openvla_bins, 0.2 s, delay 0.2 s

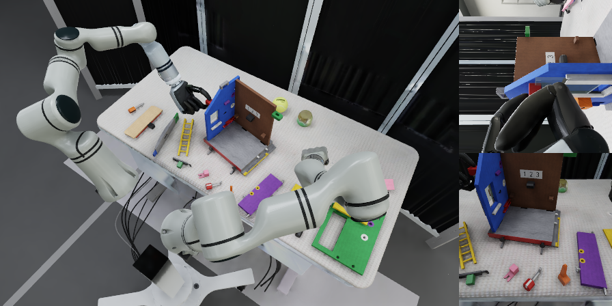R 272 79 1002, -11 75 66, 13 -64 75, 38, tips -18 93 114, -33 126 135, -29 87 77, -41 86 60, -60 81 54. L -67 -181 1047, 100 0 2, -1 55 83, 15, tips 15 96 107, 40 110 135, 36 84 80, 48 85 63, 64 81 53. Camera 976, 0 -55 -83

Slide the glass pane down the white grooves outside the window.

128 128 128 128 128 128 104 128 128 128 128 128 128 128 128 128 128 128 128 128 128 128 128 131 132 128 128 128 0 128 128 128 128 128 128 128 128 128 128 128 128 128 128 128
